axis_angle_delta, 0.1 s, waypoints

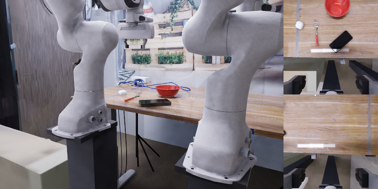R 335 -249 320, 2 1 -100, 2 -100 -1, 78. L 333 253 309, -1 1 -100, 0 -100 -1, 78. Camera -647 -361 319, 84 49 -21, 51 -86 0

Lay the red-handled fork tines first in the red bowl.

left position: 0.4 0.4 -0.5; gripper: 6.9
